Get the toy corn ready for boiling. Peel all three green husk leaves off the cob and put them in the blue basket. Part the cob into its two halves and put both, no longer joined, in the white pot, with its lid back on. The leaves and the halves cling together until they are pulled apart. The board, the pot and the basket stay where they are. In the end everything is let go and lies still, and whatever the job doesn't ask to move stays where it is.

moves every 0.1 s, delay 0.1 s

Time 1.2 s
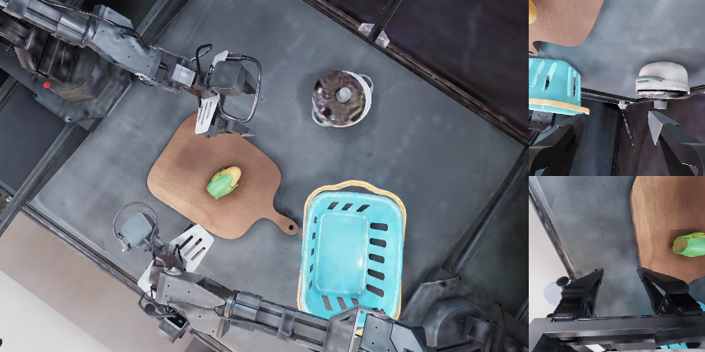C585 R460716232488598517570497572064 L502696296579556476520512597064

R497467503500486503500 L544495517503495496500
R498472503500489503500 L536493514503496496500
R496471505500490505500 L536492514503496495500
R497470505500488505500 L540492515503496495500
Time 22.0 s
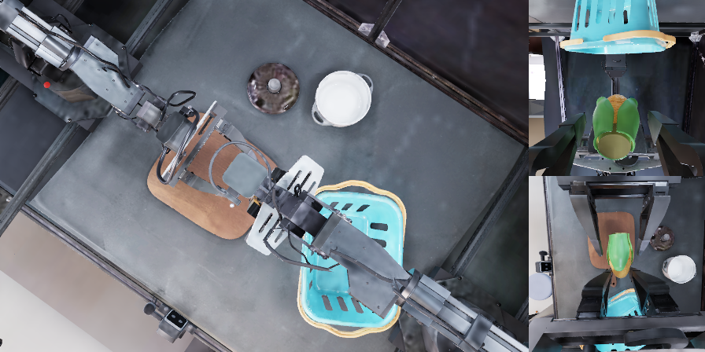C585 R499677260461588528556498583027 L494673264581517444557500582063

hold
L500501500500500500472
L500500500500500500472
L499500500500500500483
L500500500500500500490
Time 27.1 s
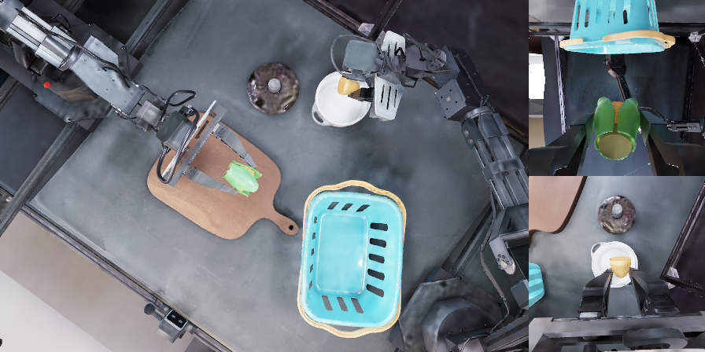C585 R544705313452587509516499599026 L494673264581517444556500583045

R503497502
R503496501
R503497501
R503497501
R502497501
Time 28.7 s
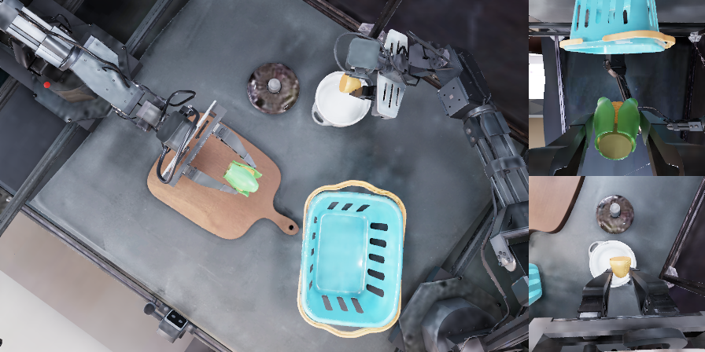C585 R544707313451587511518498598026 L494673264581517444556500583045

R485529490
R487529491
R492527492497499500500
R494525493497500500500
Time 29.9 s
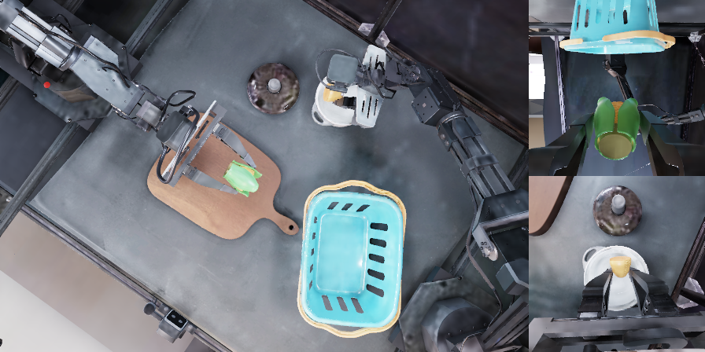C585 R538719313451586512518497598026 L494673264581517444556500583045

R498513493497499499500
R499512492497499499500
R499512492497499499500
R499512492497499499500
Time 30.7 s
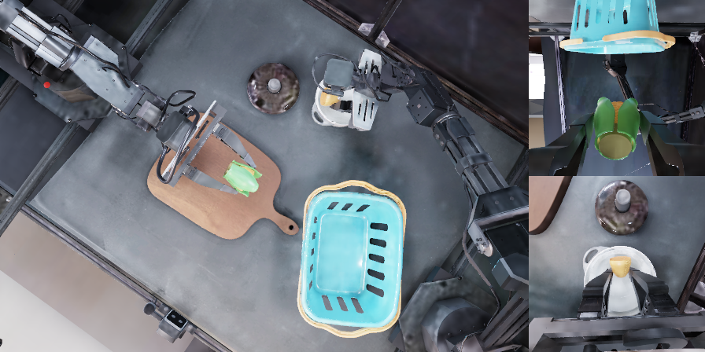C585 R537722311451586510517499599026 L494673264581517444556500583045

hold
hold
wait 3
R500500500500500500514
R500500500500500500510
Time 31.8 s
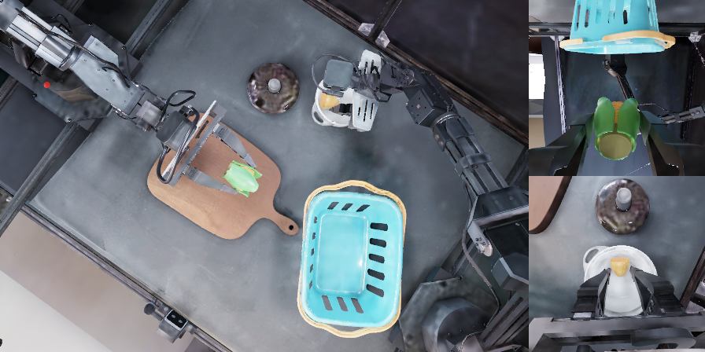C585 R537723311451587509517499599036 L494673264581517444556500583045

R504486499 L500500500485497511490
R508472499499500500500 L501500500469494522490
R511458499 L501500501466493524490
R513449503 L502498502470493520490
R515445507503502502500 L502499501473494518490
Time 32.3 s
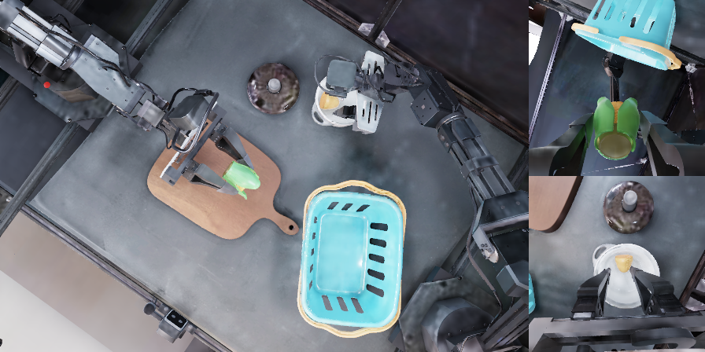C585 R539717308452587505515503599036 L494673263581518444546541579045

R512456508503502502500 L501500501482496512490
R510456505504502501500 L502500502482496513490
R508452503504502501500 L502501501478495516490
R508446501504503501500 L501501502475494518490
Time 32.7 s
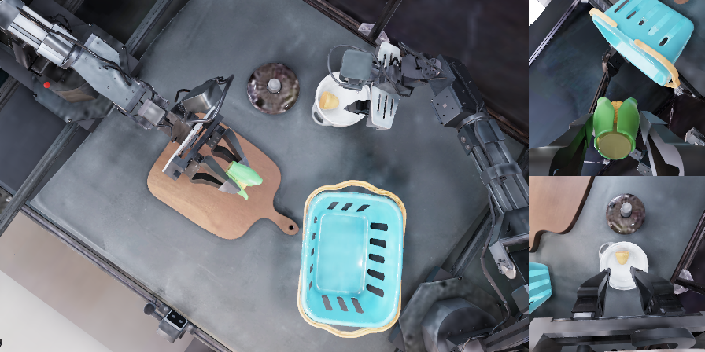C585 R542704307451587506516503599036 L494673263581517444527574562045

R508457503504502501500 L502501502483496512490
R501463495505504503489 L502502502483496512490
R493465486506507504489 L501502502478495515490
R487463477506508505494 L501502502474494518490
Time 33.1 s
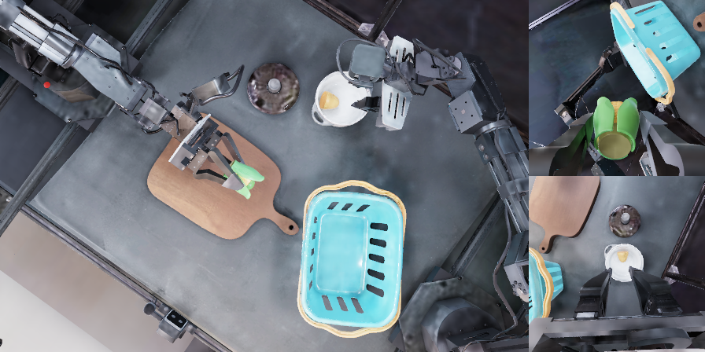C585 R543694305450586509519500598028 L494672263581517444511589544045

R488472483504505504500 L501503502483496513490
R484479480504504504500 L501503502484496512490
R481484476504506505500 L501504502480495515490
R476481472505507507500 L501504501476494518490
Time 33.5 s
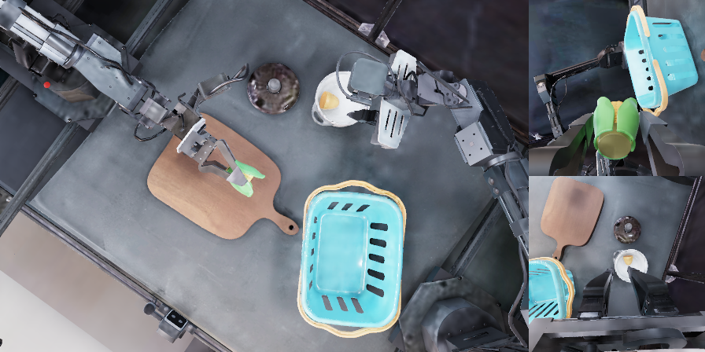C585 R539687297448584516525497597025 L494672263581517444492598518045

R480484479504505506500 L501503501483496513490
R481485478504505506500 L501503501492498506490
R480485476504506507500 L500503501
R477483472505506508500 L500503501
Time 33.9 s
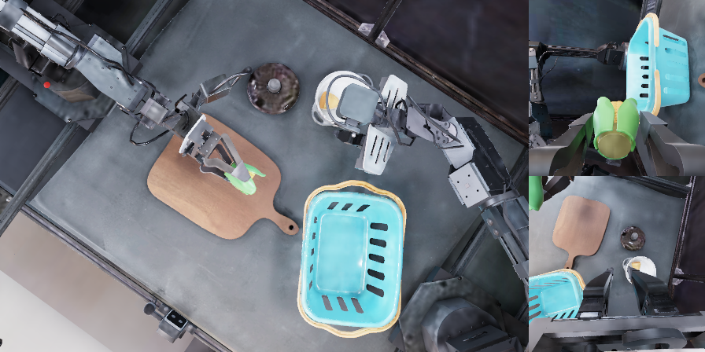C585 R531682287443579524532495595025 L494672263581517444478598498045

R481486478504504506500 L500504501
R482487478504504506500 L500503501
R480486476504504508500 L500503501
R476484471504504509500
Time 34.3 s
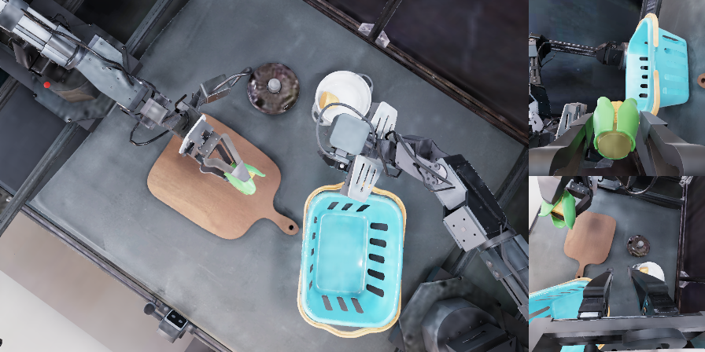C585 R524678278438573530536493593025 L494673264581517444478598498045

R482488479503503507500
R482489479503503507500
R481489477502503508500
R478487474503502509500
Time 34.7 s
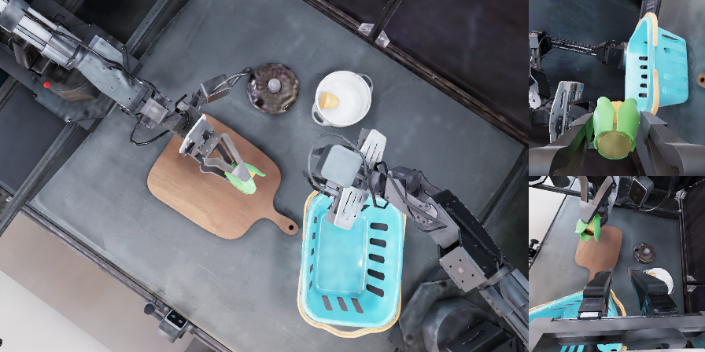C585 R517674269433566534539493592025 L494673264581517444478598498045

R482489478502502508500
R483494490501502506500
R483499498500502504500
R483503501500502503500
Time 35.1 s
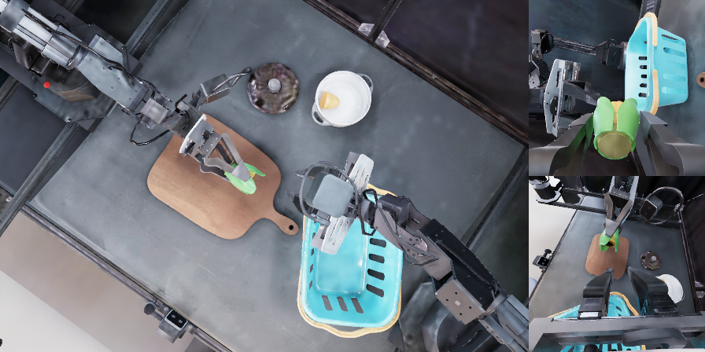C585 R511671263429560535540494591025 L494673264581517444478597498045

R484503503
R487503504500501502500
R488500505
R489498506
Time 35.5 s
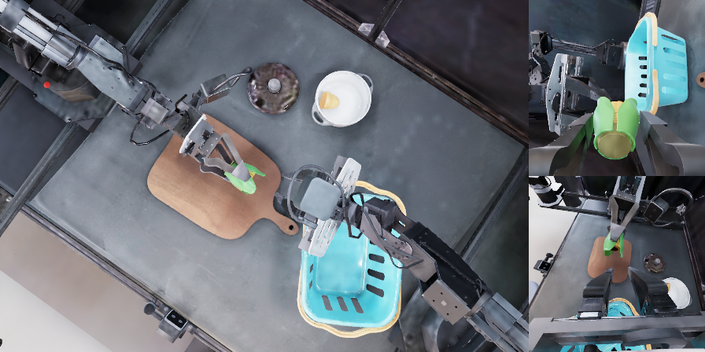C585 R507673262428559536541495591025 L494673264581517444478597498045

R488498505501501502500
R488498505
R490497505
R493497505
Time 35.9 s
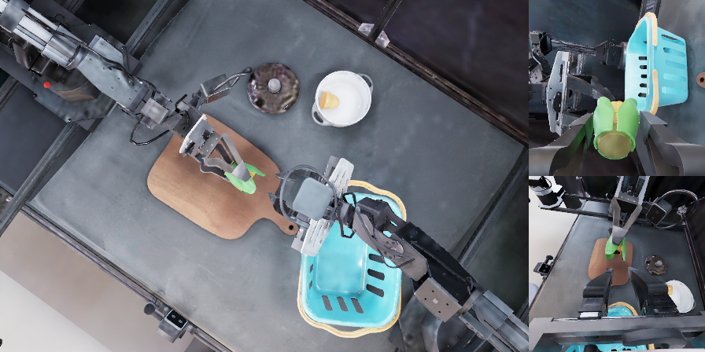C585 R504674262427558536541495591025 L494673264581517444478597498045

R495496505
R496496506
R496496505
R496497505
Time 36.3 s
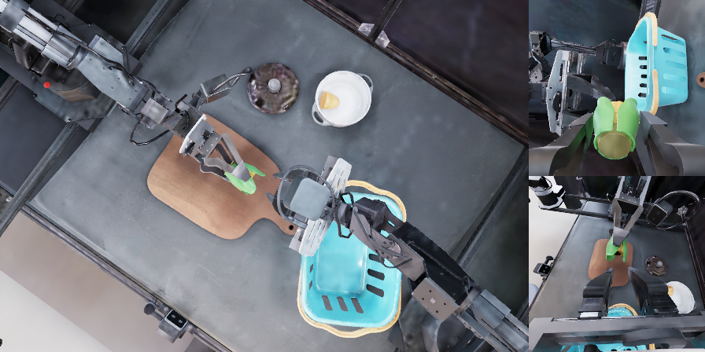C585 R503674262427558536541495591025 L494673264581517444478597498045

R497497504
R498499502
hold
hold
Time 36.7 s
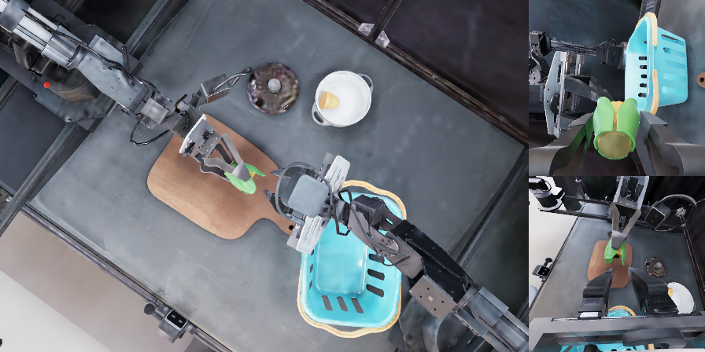C585 R503673263427558537542495591025 L494673264581517444478597498045

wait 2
R498501504
R496503509
R497502508
R497502507
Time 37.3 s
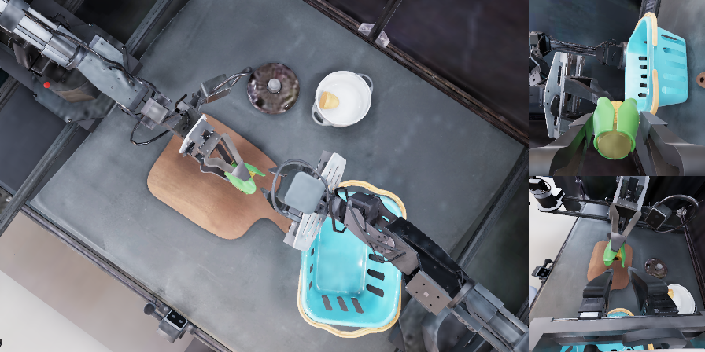C585 R501674264427557536541496591025 L494673264581517444478597498045

R497503507
R496503508
R497502507
R497501506
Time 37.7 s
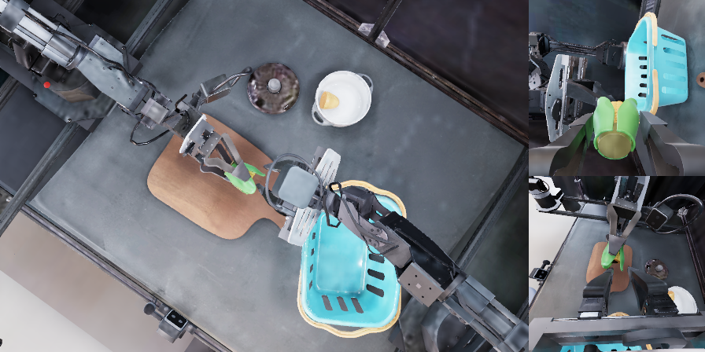C585 R499675266427558536541496591025 L494673264581517444478597498045

R497502505
R498501504
R499500502
hold
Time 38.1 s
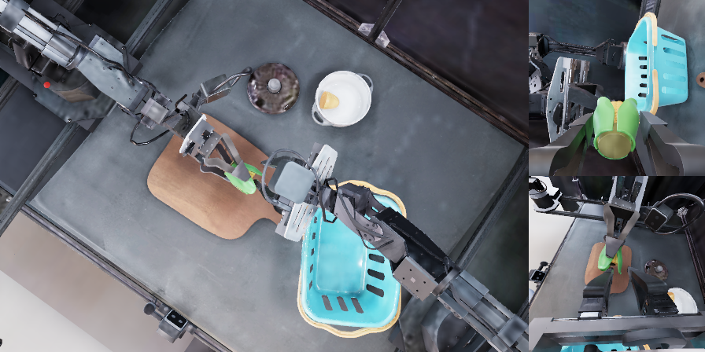C585 R498676267427558536542496591025 L494673264581517444478598498045

hold
hold
hold
hold
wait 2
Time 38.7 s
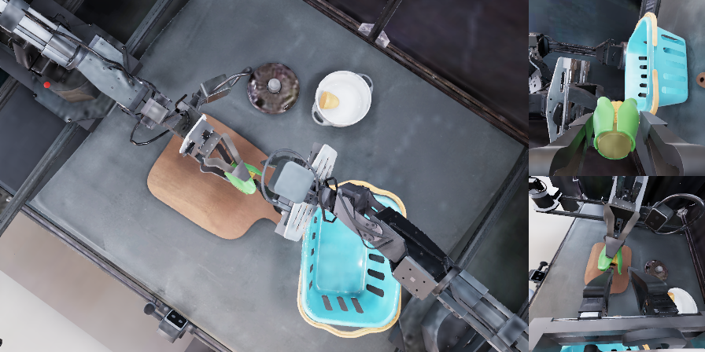C585 R498676267427558536542496591025 L494673264581517444478598498045

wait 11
R500499500500500501475
R500499500500500501475
R501499500500500501489
R501501500500500500495
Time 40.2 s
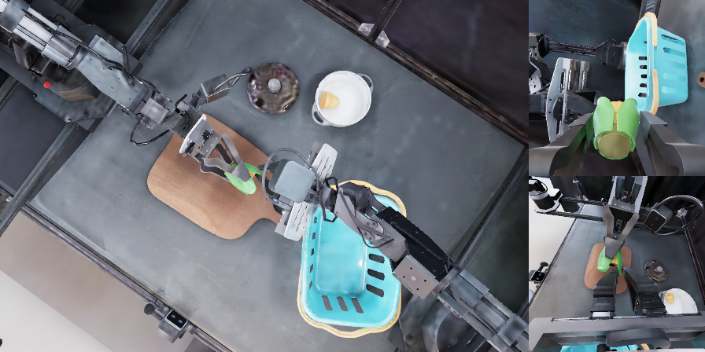C585 R498675268426557536542496591006 L494673264581517444478598498045

R501501500499500500495
R500501499499500500495
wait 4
R507501509
R514501519
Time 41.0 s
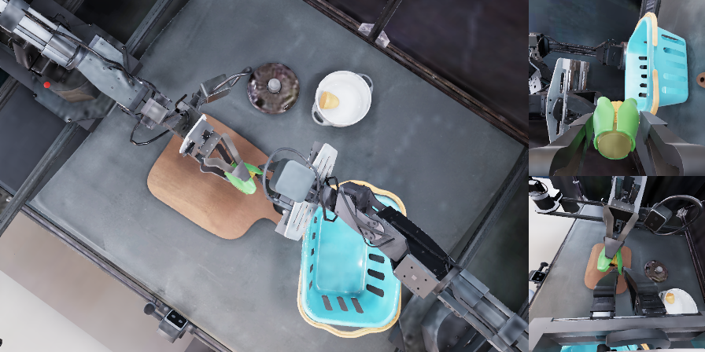C585 R498675268426557536542496591005 L494673264581517444478598498045

R522500523
R528501526
R528501506499501498496 L498501499
R527500484499499497496
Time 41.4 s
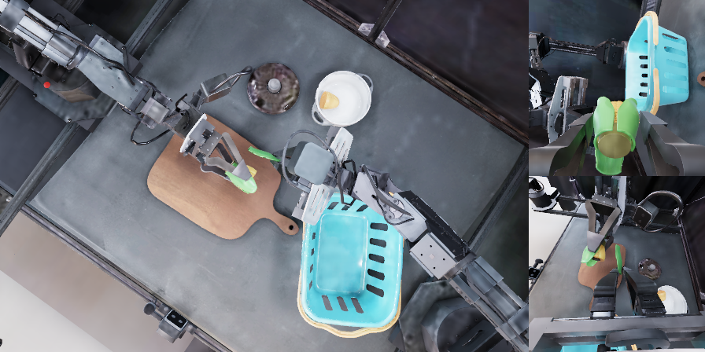C585 R506675274426557536541496591005 L495673264582517445478598498045

R526500471499498496496
R527502468499499495496
R528503468499499495496
R529504468500499495496
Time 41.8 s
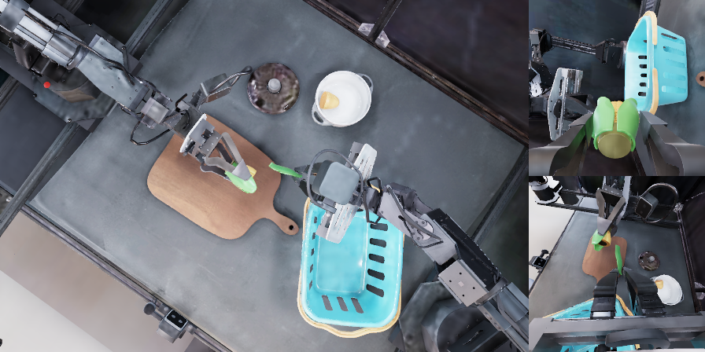C585 R516673264428560535539494592005 L495673264581518445478597498045

R523506475500499496496
R523507476500499497496
R525508473500499496496
R528506470500500496496
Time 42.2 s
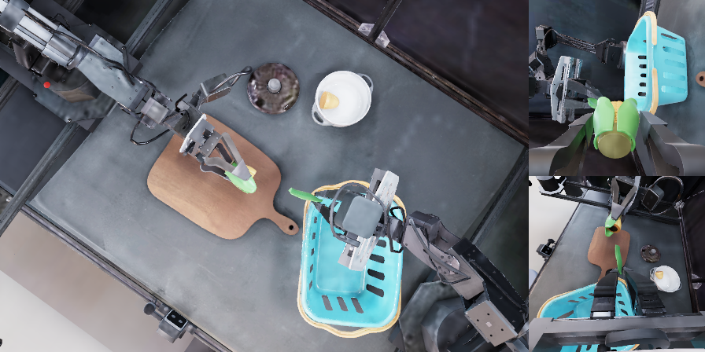C585 R522672255429562534537491592005 L494673264581518445478597498045

R522507477500500497496
R522510476501500496496
R525513473501500496496
R527514469501499495496
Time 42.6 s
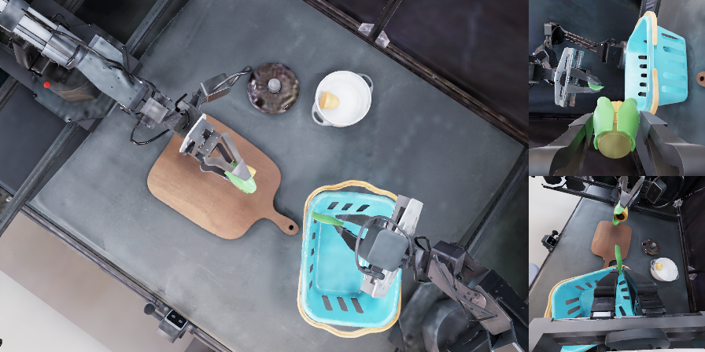C585 R532672245431562537538487592005 L494673264581518445478597498045

R520513476500499496496
R516524480497498492496
R516535480494497488496
R517540479493497487496
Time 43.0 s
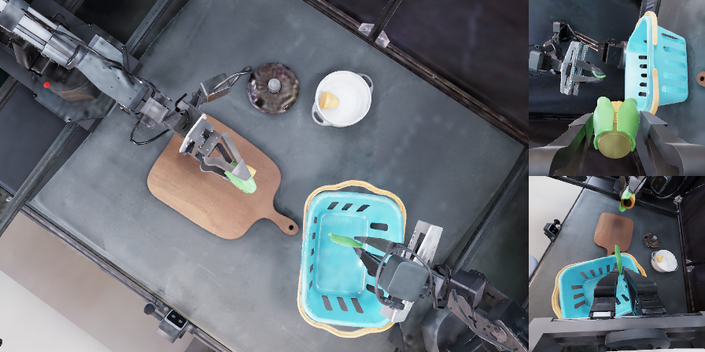C585 R538675238433565537536485592005 L494673264581517445478598498045

R513545485490497484496
R508549490487497481496
R504539494489498485496
R503538497489498485496
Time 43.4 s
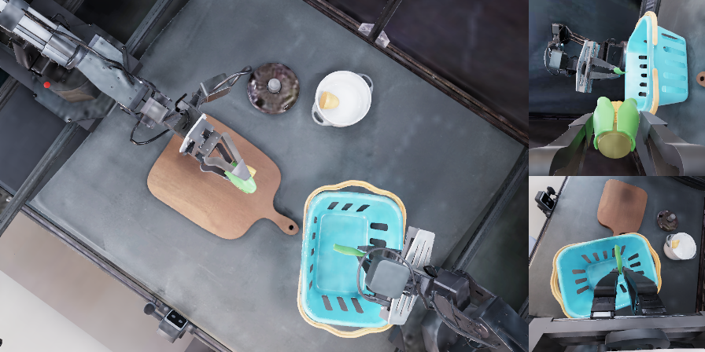C585 R542687233445579527531489594005 L494673264581517445478598498045

R502541499488497483496
R500546499488497484496
R500544499490497487496
R499539501493498490496
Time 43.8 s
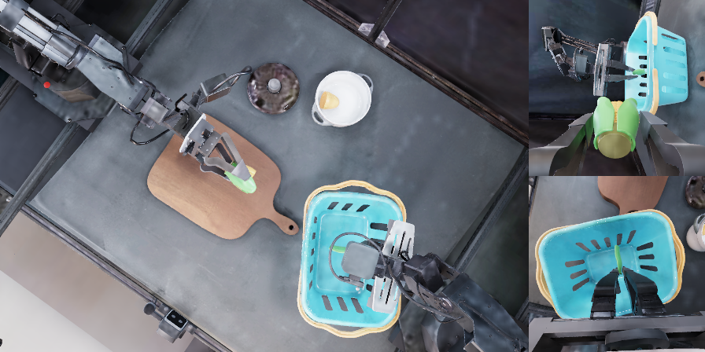C585 R543703232460591514527497596005 L494673264581517445478598498045

R499530501495499493496
R499525500498499496496
R499522500
R501522498
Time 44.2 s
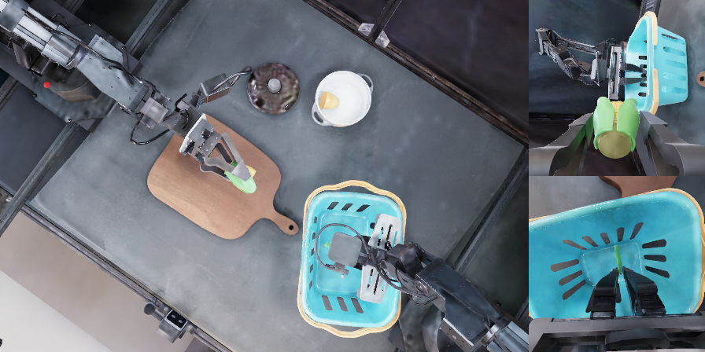C585 R542710234464593511527498596005 L494673264581517445478598498045

R503522496498499498496
R503520496498499498496
R504518496498499497496
R504517496498500497496
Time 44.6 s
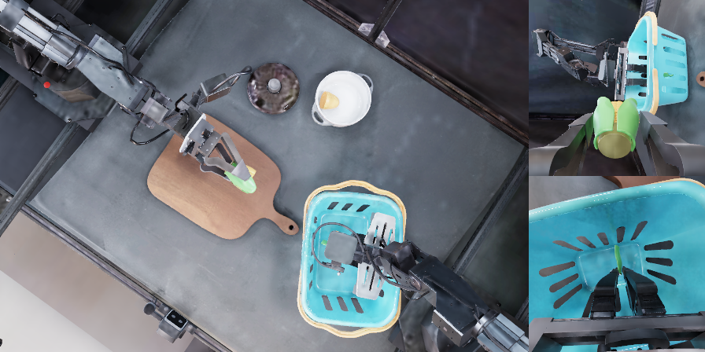C585 R542714234464593511526499597005 L494673264581517445478598498045

R504517495499499497496
R504517495
R504514495
R504511495
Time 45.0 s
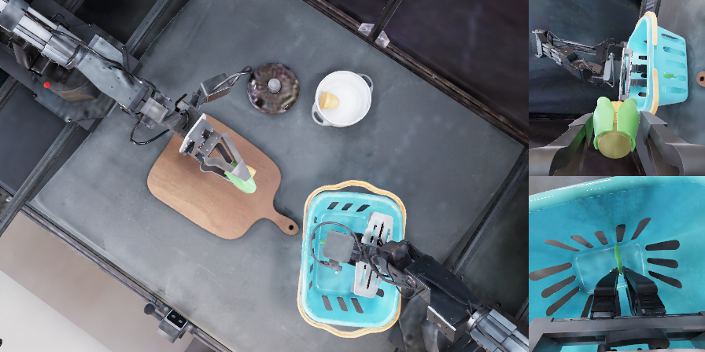C585 R542717234465593512526498597005 L494673264581517445478598498045

R505509494498500498496
R504508494
R504508495
R503506497
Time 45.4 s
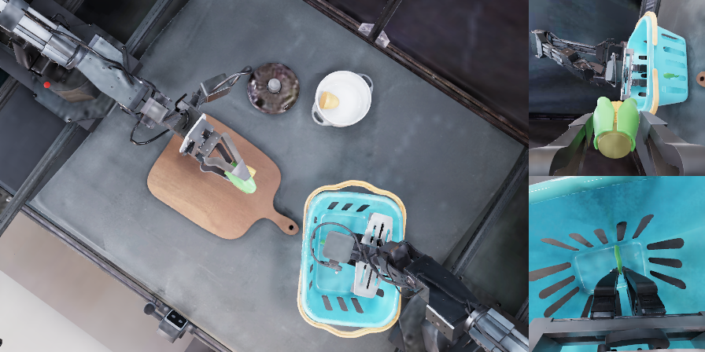C585 R542719234466593511526498597005 L494673264581517445478598498045

R502504498
R502502498
hold
hold
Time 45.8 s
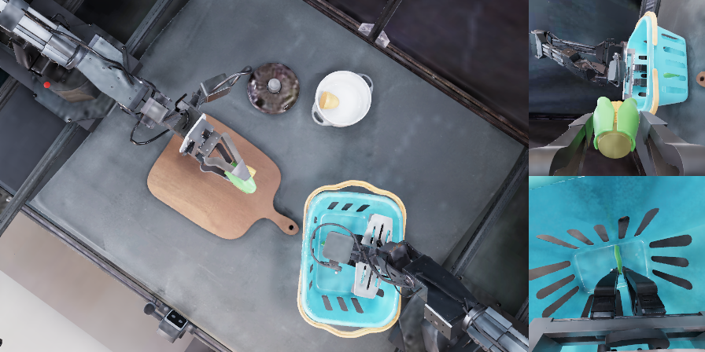C585 R543720233466594510526499597005 L494673264581517445478598498045

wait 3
R500500500500500500520
R500500500500500500520
R500500500500499500514
hold
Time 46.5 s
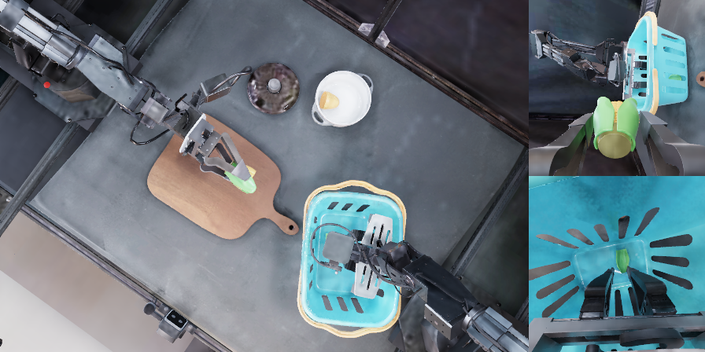C585 R543720233466594510526499597023 L494673264581517445478598498045

hold
hold
hold
R500485500499501501500 L500500500518504488490
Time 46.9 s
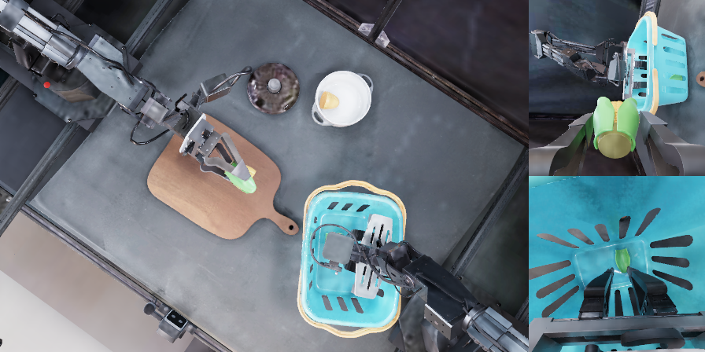C585 R543720233466594510525499597023 L494673264581517445478598498045

R499470500 L501500500535507476490
R498472503 L501499500527506481490
R497467507504501502500 L501497500522505484490
R497462507505502502500 L501496499524505483490
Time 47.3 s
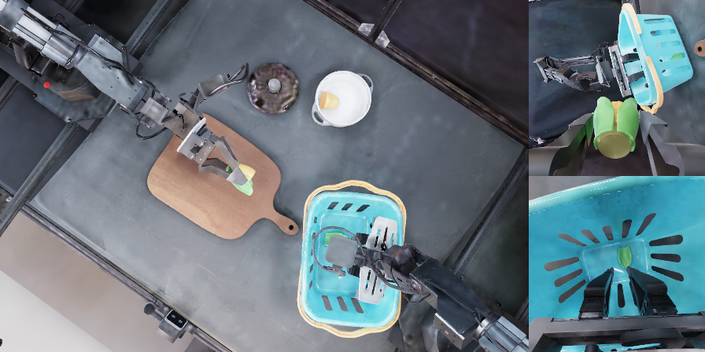C585 R543713231467594508525501597023 L494674264581519445499595530045

R496454506506502503500 L502495500528506480490
R496464505505500502500 L502494498520505485490
R495464505510503506500 L502493498526506480490
R494459507515506510500 L502494498536508472490
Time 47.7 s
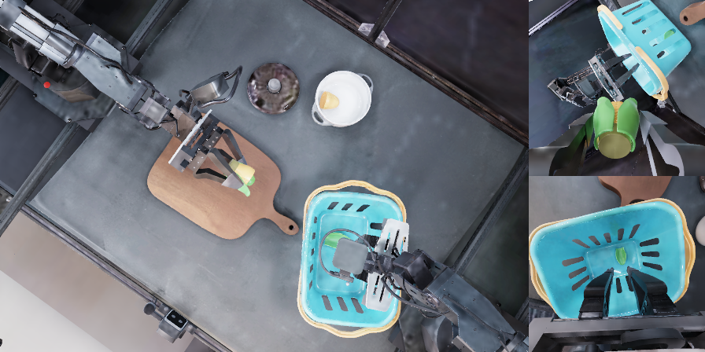C585 R544700232465592515529495595023 L494675265581520445524575562045

R493467506513504509500 L502494497527507479490
R495468505512505510500 L502493497510503490490
R495465505513507513500 L502494499501500497490
R490459506513509516500 L502493499
